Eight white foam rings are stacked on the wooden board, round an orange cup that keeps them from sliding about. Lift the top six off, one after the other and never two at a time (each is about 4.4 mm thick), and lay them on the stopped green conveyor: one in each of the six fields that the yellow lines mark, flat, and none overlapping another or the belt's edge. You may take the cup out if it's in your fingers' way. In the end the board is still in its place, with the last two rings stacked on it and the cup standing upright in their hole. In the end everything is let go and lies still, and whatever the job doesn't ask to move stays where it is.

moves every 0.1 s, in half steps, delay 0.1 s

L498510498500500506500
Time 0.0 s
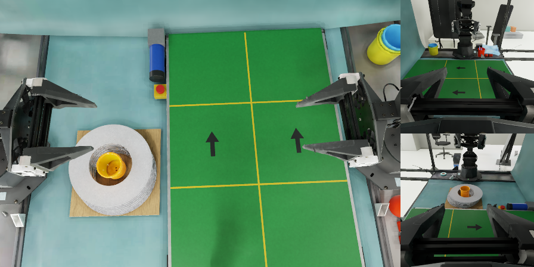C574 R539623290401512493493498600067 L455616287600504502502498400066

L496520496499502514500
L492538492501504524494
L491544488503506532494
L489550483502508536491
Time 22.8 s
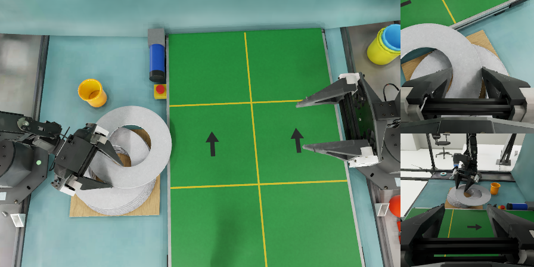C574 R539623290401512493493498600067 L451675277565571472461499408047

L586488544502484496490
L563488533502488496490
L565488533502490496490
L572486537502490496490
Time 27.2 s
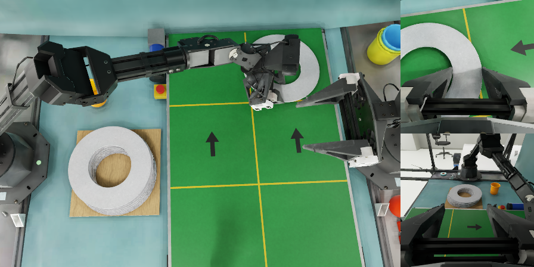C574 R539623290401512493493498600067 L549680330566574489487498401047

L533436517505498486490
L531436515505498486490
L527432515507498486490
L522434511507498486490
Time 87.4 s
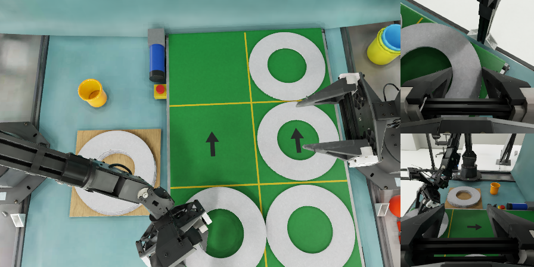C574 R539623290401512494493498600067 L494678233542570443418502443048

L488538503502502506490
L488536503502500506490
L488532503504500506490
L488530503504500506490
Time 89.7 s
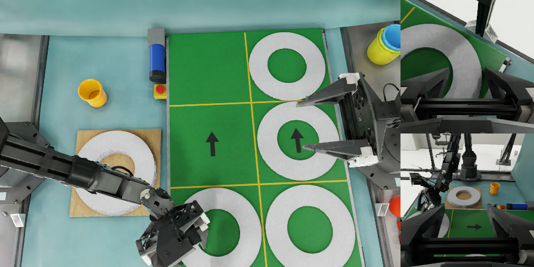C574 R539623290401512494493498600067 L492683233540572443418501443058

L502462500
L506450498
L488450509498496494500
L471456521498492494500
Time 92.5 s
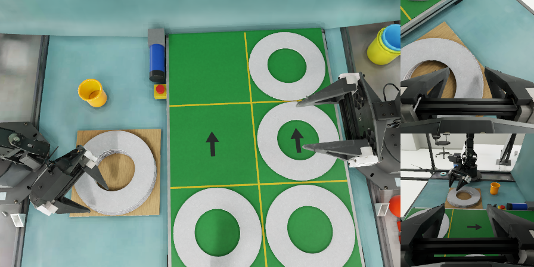C574 R539623290401512494493498600067 L438680264557571459440502420058

L484512509
L483512511
L484512509
L484512509
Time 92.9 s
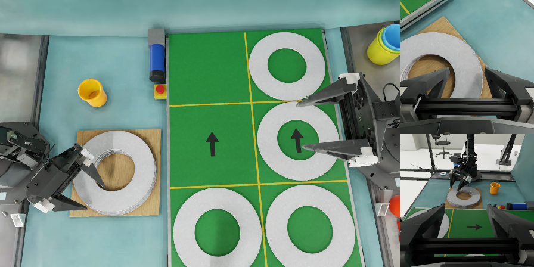C574 R539623290401512494493498600067 L436681265557571459440502420058

L490510508
L492508504
L494506502
L494506502
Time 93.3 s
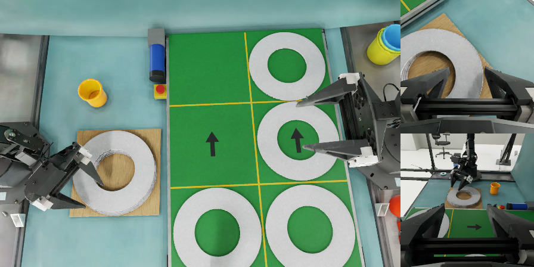C574 R539623290401512494493498600067 L435682266558571459440502420058

L496506502
L496506502
L496506502
L496504500
hold
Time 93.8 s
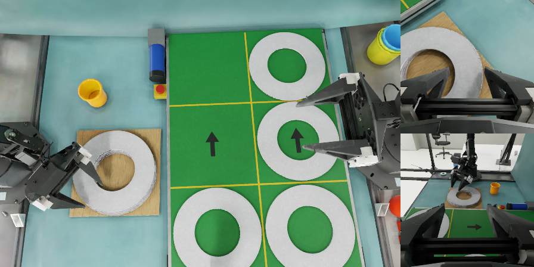C574 R539623290401512494493498600067 L434683266557571459440501420058

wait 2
L502506500
L502512498
L502512498
L500512496
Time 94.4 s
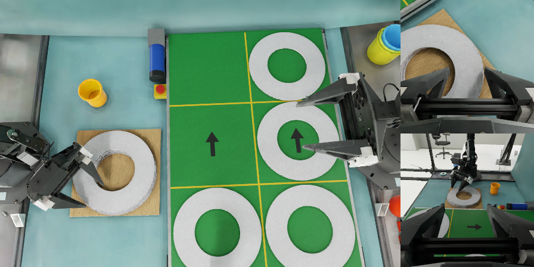C574 R539623290401512494493498600067 L434684266557572460441501419058

L500508496
L498508494
L498504494
L498502494
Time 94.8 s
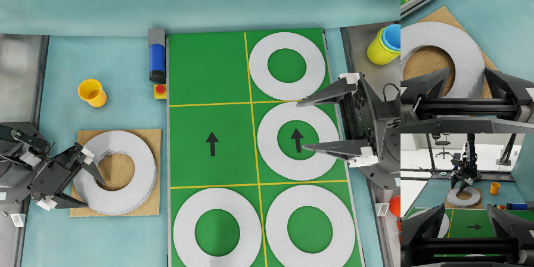C574 R539623290401512494493498600067 L435686266557572460442501418058

L498500494
L498500494
L496500494
L496500496
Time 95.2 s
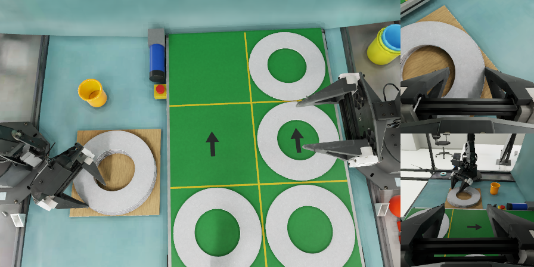C574 R539623290401512494493498600067 L435686266557572460442501418058

L498500496
hold
hold
hold
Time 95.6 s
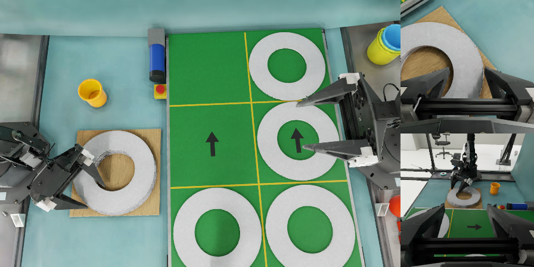C574 R539623290401512494493498600067 L434686266557572459441501419058

L500500500500500500481
L500498500500500500481
L500500500500500500489
L502498502500500500491
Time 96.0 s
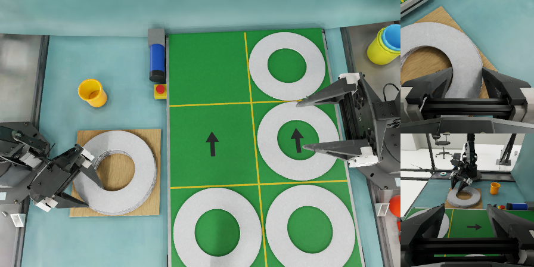C574 R539623290401512494493498600067 L434686265557572459441501420048

L500500502500498500491
L500500502500498500492
hold
hold
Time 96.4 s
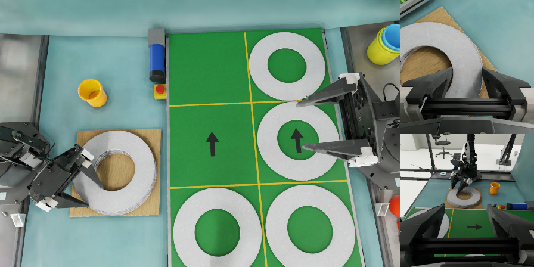C574 R539623290401512494493498600067 L434686266557572459441501419048

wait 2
L500478500
L502458500
L532456509504498498490
L563462517506498496490
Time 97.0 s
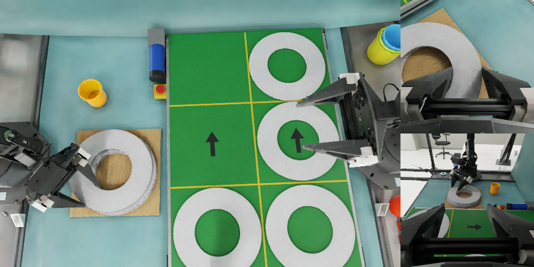C574 R539623290401512494493498600067 L434681266557572460443499418048

L557474513504498496490
L565484515502496496490
L575492519
L585492522500494498490
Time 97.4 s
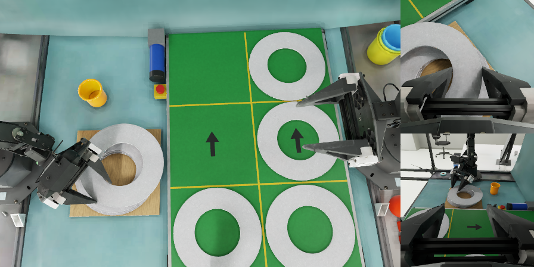C574 R539623290401512494493498600067 L444679268557572462444501417048

L589492524500492498490
L593492526500494498490
L589492526
L591492526
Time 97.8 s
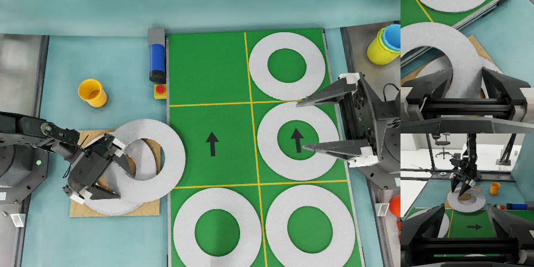C574 R539623290401512494493498600067 L458679271558573463446501416048

L593492526
L591490524
L589490526
L593488526500502496490
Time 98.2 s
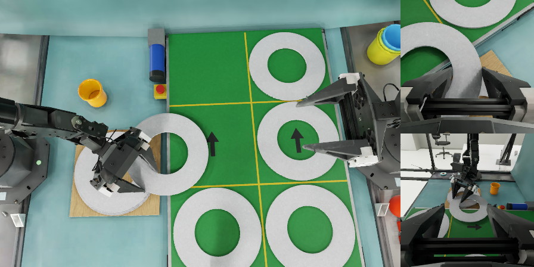C574 R539623290401512494493498600067 L471679275558573463446500416048

L589486526
L581486526
L569488521500502496490
L561486519
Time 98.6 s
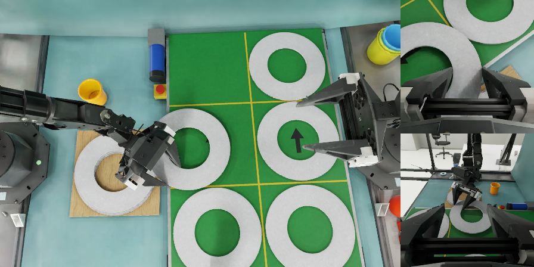C574 R539623290401512494493498600067 L483679278557573462445500417048

L551486518
L545484516
L535486514
L532484511
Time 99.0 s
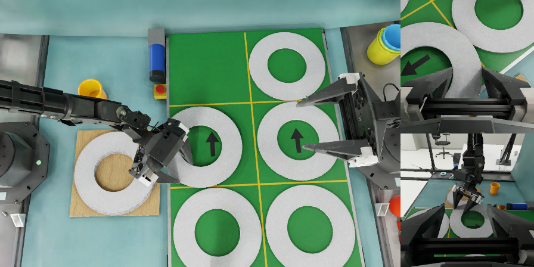C574 R539623290401512494493498600067 L489679279556573461444499417048

L529484513502500494490
L531484513
L533484513
L531484513
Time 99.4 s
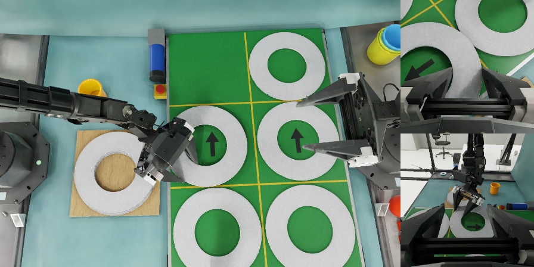C574 R539623290401512494493498600067 L492679280556573461443500418048

L526482511
L522482511
L518482511
L516484511
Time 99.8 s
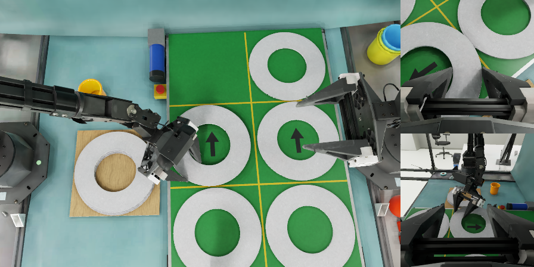C574 R539623290401512494493498600067 L493679280556573461443500418048

L516482511
L516482509
L512486507
L508490504
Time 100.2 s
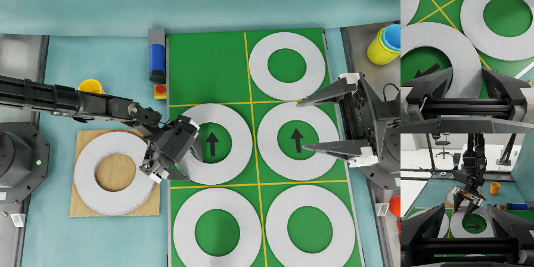C574 R539623290401512494493498600067 L494678281557572462443501418048

L506492502
L504494502
L502494500
hold
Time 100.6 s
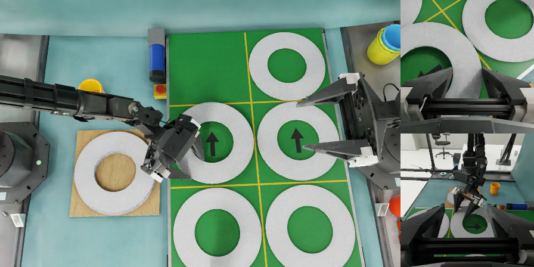C574 R539623290401512494493498600067 L495677281558572462444502417048

L502496500
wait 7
L500508500
L502514500
L500516500
L498524500
L496532500
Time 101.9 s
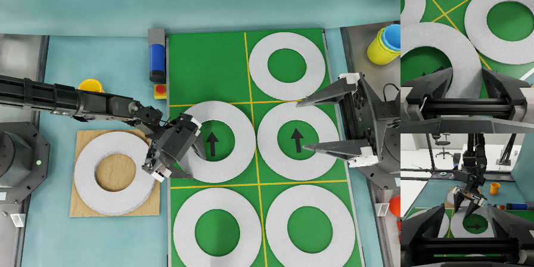C574 R539623290401512494493498600067 L496677281560571462444503417048

L496532500
L496532500
L494532500
L494528498
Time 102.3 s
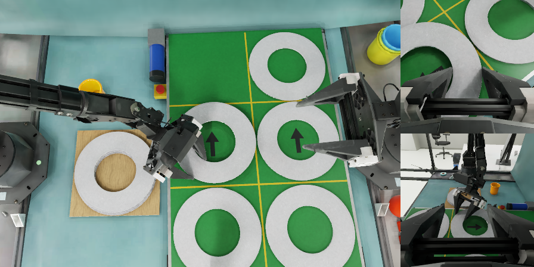C574 R539623290401512494493498600067 L496679281560571462444503417048

L492524498498502506490
L492520498498502506490
L492520498
L492518498
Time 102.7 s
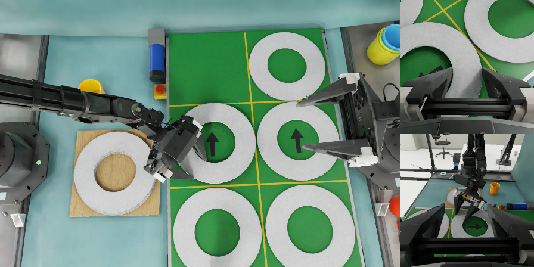C574 R539623290401512494493498600067 L496680281560571462444503417048

L494518500
L494514500
L496510500
L498504498
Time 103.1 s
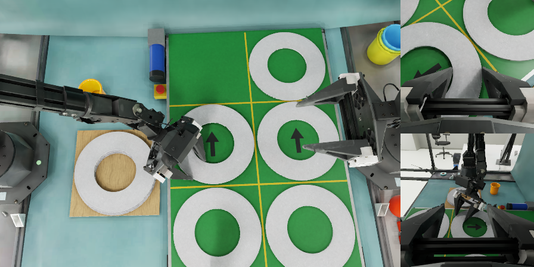C574 R539623290401512494493498600067 L495682281558572461443501418048

hold
hold
hold
L500500500500500500514
L500500500500500500511
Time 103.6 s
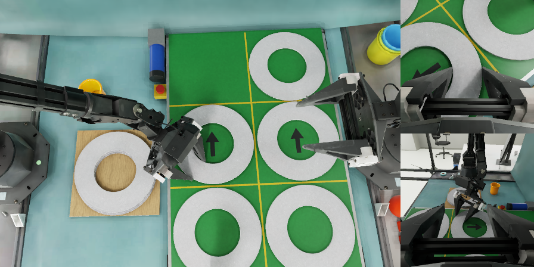C574 R539623290401512494493498600067 L495682281558572461443501418050

L500500500500500500507
hold
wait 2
L500486500
L498474500
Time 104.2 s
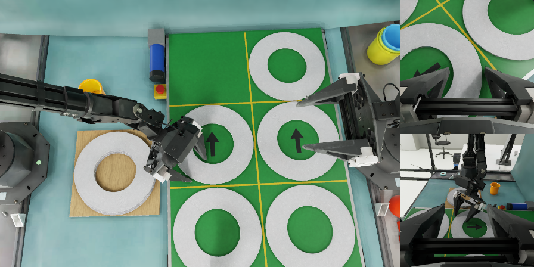C574 R539623290401512494493498600067 L495683281557572461444500417058

L502462500
L506452500
L486456495502500494500
L466462490502500494500
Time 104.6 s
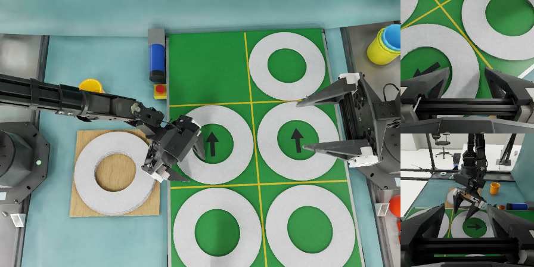C574 R539623290401512494493498600067 L494678281557572461444500417058

L439478483
L423490481
L419496478
L417496474
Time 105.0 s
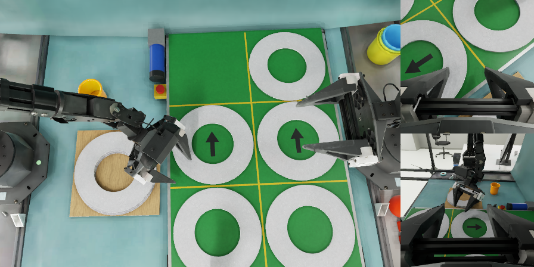C574 R539623290401512494493498600067 L483676279558572462444501417058

L415500472
L413502472
L441502479
L439502481
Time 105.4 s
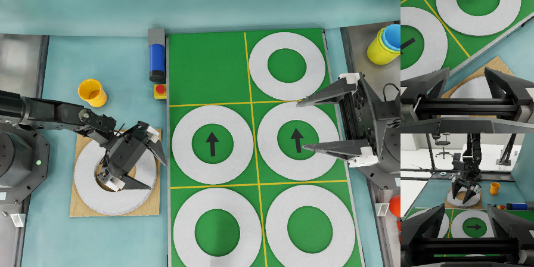C574 R539623290401512494493498600067 L470676276559572462444501417058

L427506477
L413508474
L439508481
L439510479500506502500
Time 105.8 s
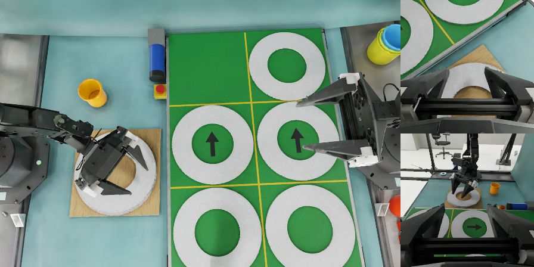C574 R539623290401512494493498600067 L460676273559571462445502417058

L427512479500506502500
L413514474500508502500
L437512479
L445520480
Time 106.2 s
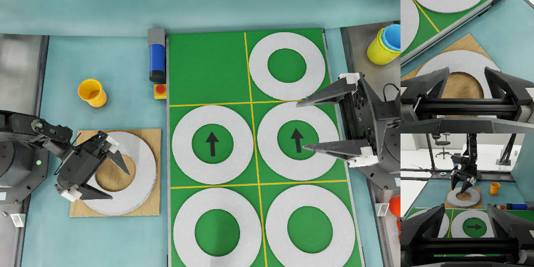C574 R539623290401512494493498600067 L449676270558571461442502418058

L445526482
L445528484
L451526486
L458524488
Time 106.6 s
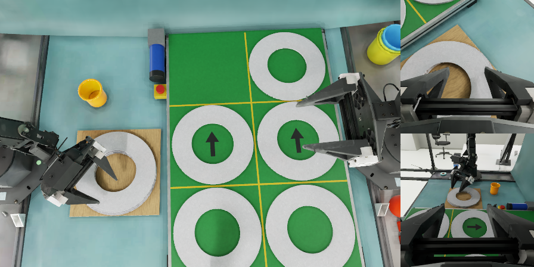C574 R539623290401512494493498600067 L442679268558571460442503419058

L466520490
L470518491
L472518491
L472520491500504504500
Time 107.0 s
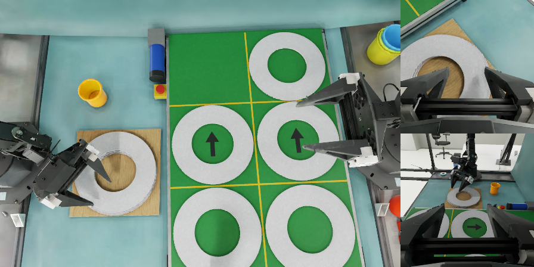C574 R539623290401512494493498600067 L439681267559571460442503419058

L472518493
L472520493498502506500
L472520493498502506500
L478516493498500506500
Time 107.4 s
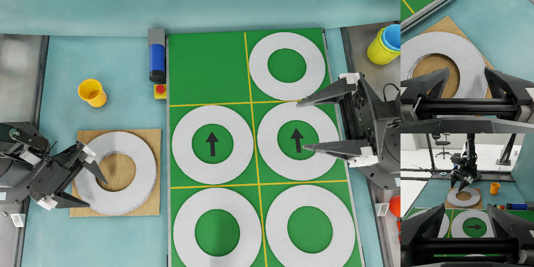C574 R539623290401512494493498600067 L437682266559570460441503420058

L482514495500500506500
L484512495500502506500
L482514495500502506500
L482512495500502506500
